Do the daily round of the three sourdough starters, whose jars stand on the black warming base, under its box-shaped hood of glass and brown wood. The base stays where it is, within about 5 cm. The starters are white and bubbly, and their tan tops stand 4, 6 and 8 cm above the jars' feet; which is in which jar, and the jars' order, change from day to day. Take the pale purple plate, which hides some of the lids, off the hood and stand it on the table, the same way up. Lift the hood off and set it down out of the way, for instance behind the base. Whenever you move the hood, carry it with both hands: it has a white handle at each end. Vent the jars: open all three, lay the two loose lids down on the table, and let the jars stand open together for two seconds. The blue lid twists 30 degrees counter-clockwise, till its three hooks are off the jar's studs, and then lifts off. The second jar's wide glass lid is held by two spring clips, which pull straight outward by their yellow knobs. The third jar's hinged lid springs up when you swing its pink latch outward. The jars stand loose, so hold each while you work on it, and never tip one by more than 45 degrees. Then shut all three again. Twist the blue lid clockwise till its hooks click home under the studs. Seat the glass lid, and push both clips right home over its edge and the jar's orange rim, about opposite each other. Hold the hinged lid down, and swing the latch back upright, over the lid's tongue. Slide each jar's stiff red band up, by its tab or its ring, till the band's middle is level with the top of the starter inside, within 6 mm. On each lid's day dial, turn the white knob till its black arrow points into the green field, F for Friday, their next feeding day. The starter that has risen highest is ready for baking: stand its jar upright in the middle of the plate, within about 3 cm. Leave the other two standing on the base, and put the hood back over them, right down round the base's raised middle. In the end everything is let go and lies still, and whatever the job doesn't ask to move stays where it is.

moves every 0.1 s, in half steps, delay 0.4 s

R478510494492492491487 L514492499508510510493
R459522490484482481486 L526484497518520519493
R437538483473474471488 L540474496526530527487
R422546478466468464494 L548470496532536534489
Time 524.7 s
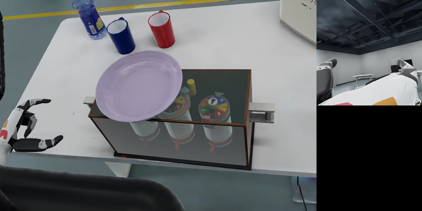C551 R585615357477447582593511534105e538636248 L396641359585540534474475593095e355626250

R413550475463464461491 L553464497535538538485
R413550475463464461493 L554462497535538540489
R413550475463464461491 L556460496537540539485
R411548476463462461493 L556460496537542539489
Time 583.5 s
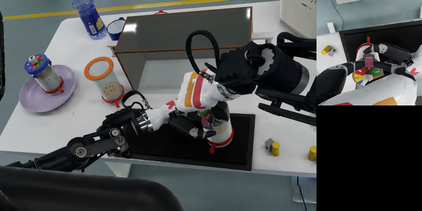C551 R489643345503600508407500536014e559573286 L493660355582523448554499584065e387634316

R488506470525500491492 L501508504
R484508464523498491492 L501508506
R482512463525498491492 L499508506
R480514461527496490492 L500508508e499488516
R478516462523494491492 L498508511e497486517
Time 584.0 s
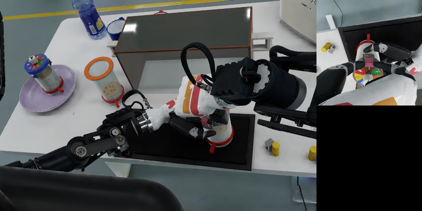C551 R489644343509597522407500537014e560573285 L494660355582523447555499584065e388633316

R476516466521494492492 L495506513
R478512472510494498492 L494508511
R481508476497494503492 L494508511
R486500491487494507492 L491508508
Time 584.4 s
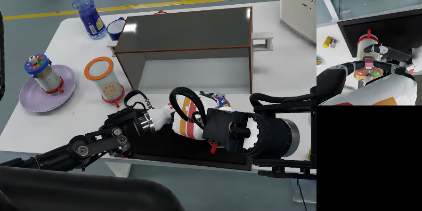C551 R488645340519588543408501539014e561576284 L495660355581523446556499583065e388632317

R491496504481494508492 L488508502
R493494506489496506492 L489508504
R494494501 L493508504
R496496501 L497508503
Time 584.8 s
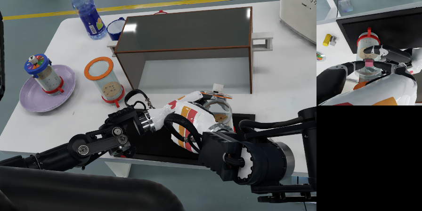C551 R488647338520587545408501538014e561579285 L494660355581523446556499583065e388632318

R496496501 L497508503
R496496501 L497508503
R496496501 L497508503
R498496500 L497508503
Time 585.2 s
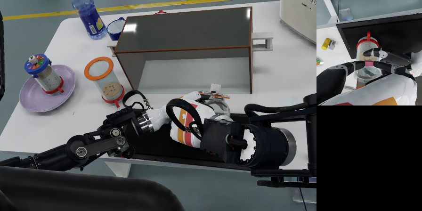C551 R487647339517590541407501537014e561577285 L494660355581524447555499584065e387632318

R498496500 L497508503
R496496501502498500526 L497508503
R496498501502498500526 L497508503
R498498500500498500515 L497508503
R504502499500502500506 L497508503
R504502501 L497508503
R503504497 L497508503
R502504500 L497508503
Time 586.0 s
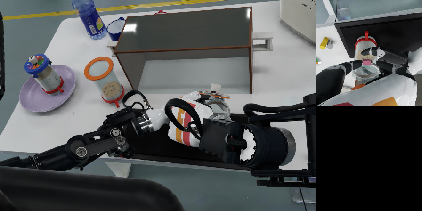C551 R486646339516590542406500535026e561577285 L494660355581524447555499584065e387632318

R498484490 L497508503
R494464483 L497508503
R493442485 L497508503
R493432487 L497508503
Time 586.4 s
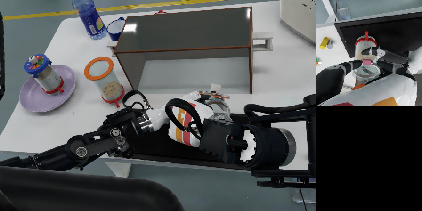C551 R486646339516589542407499536027e561576284 L494660355581524447555499584065e387632318

R497442497 L497504503498486502490
R498456502 L495500503498474502490e478510484
R500476502 L493500497500466500490e481514477
R498490502 L495500495500464500490
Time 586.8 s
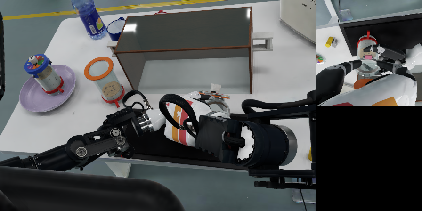C551 R485637335516590541407500537027e562573282 L494660355581524447555499584065e386633317

L499500494498464500490
L500500492498464498490
L502504491498472498490
L504510491498478498490
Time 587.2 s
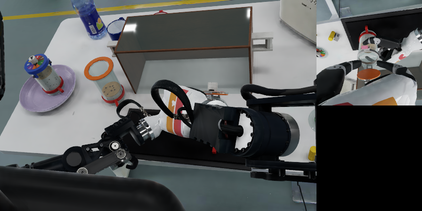C551 R485631335516589542407500536027e562569280 L493660356591525468533499594065e385635313

L504508491498488498490e517516472
L504508491e508510480
L502508491
L503508493
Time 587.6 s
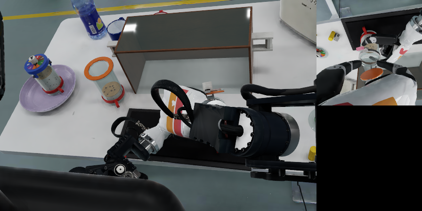C551 R485631335516589542407500536027e562569280 L492660356596525490511498599065e386638308

L501508494
L501508494
L501508496
L501508496
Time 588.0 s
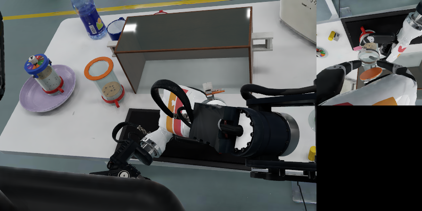C551 R485631335516589542407500536027e562569280 L493660356597524491509499600065e388640305

L500504498498500500536
L498500500500500500536
L500500500500500500523
L500498500500500500506
L478492503
L454486504
L423490512500496500500e437502471
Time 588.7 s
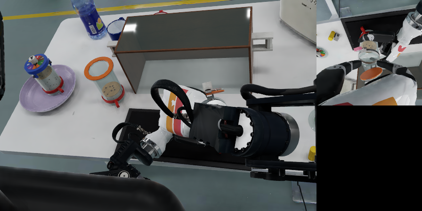C551 R485631335516589542407500536027e562569280 L492660356597524491509499600088e386640305

L405492516500494500500e428502458
L389504517498488500500
L377504526498480502500
L372506531498478502500
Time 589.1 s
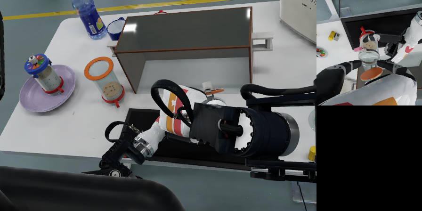C551 R485631335516589542407500536027e562569280 L484657358597523492508498600088e380639303

L372506531498480502500e442490437
L372506531498480502500e451490431
L379514517494480501500
L379510526497480503500
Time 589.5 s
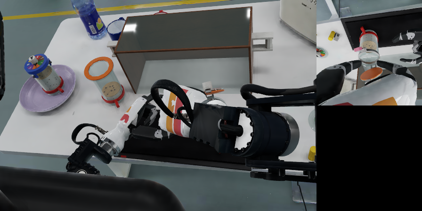C551 R485631335516589542407500536027e562569280 L461656363597523504496499600088e366638295

L378506530498480502500
L378506534500478502500e475484458
L380508534498478502500e483488461
L384516531496478501500
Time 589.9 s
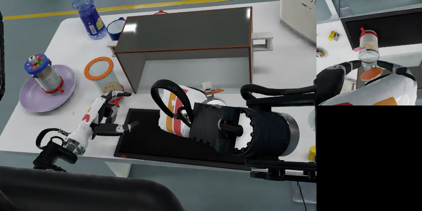C551 R485631335516589542407500536027e562569280 L435656371595523519481500598088e356634285

L383512535498478500500
L382510539498478502500
L384508543498478502500
L385508545498478502500
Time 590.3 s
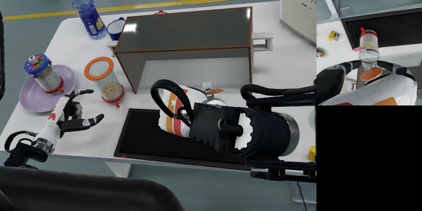C551 R485631335516589542407500536027e562569280 L409656379591523534465499594088e350631280

L386508549500480500500
L387504555500480500500
L390502558500480502500
L403496563502486502500e510502547
